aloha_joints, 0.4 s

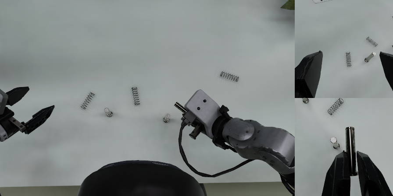R joints -19 -58 8 -48 75 69 -8, 216 -91 105, 42 51 -75, 77 -63 0, 12. L joints 2 47 51 -34 -22 70 -73, 231 242 177, 68 -56 -48, -55 -82 17, 74. Camera 99 7 718, 24 0 -97, 0 -100 0
[0.032, 0.827, 0.891, -0.594, -0.377, 1.229, -1.272, 0.93, -0.328, -1.014, 0.147, -0.831, 1.311, 1.210, -0.141, 0.15]

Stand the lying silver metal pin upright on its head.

[0.024, 0.814, 0.831, -0.545, -0.478, 1.115, -1.272, 0.82, -0.350, -1.032, 0.130, -0.848, 1.225, 1.130, 0.014, 0.00]
